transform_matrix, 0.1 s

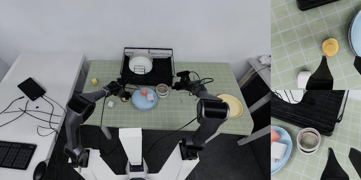R 396 -316 153, 64 14 -75, 21 -98 0, 35. L 379 55 83, 33 -14 -94, -43 -90 -2, 55. Camera -177 -19 978, 55 -1 -83, -6 -100 -3
right matrix: 0.738 0.210 0.642 0.396 0.155 -0.978 0.141 -0.316 0.657 -0.005 -0.754 0.153; gripper: 0.035
left matrix: 0.841 -0.431 0.327 0.379 -0.409 -0.902 -0.137 0.055 0.354 -0.018 -0.935 0.083; gripper: 0.055

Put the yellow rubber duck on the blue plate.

right matrix: 0.737 0.210 0.642 0.396 0.157 -0.978 0.140 -0.317 0.657 -0.002 -0.754 0.153; gripper: 0.036
left matrix: 0.839 -0.435 0.327 0.381 -0.406 -0.901 -0.154 0.059 0.361 -0.004 -0.932 0.080; gripper: 0.056
